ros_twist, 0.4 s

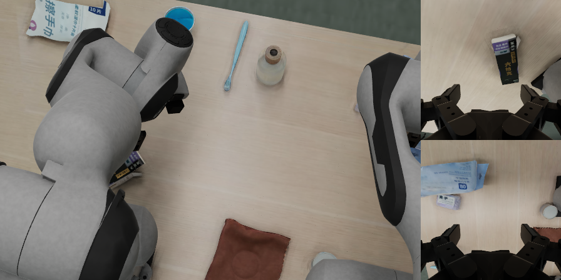R 334 -251 314, -1 0 -100, -100 3 1, 85. L 255 285 143, -28 36 -89, -85 -52 6, 85. Camera -133 1 1334, 32 7 -94, 22 -98 0

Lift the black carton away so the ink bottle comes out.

right_twist: {linear: {x: 0.000, y: 0.000, z: 0.000}, angular: {x: 0.00, y: 0.00, z: 0.00}}
right_gripper: {position: 0.085}
left_twist: {linear: {x: -0.061, y: 0.001, z: -0.077}, angular: {x: 0.21, y: 0.09, z: 0.25}}
left_gripper: {position: 0.085}
